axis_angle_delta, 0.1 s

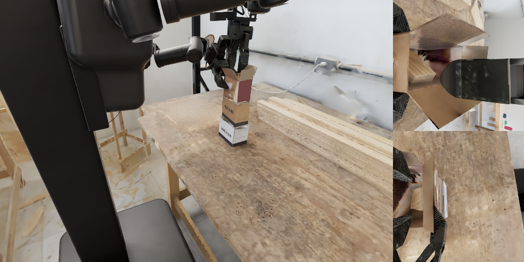R 411 -11 323, -9 -7 -99, 5 100 -7, 49. L 420 -4 245, -7 -93 -37, -100 6 5, 64. Camera -114 -754 576, 37 78 -51, 90 -43 0

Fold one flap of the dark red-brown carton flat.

right position: 0.4 0.0 5.6; rotation: 0.41 0.07 -0.91 3.4; gripper: 4.4
left position: 0.0 0.0 0.0; gripper: 5.7
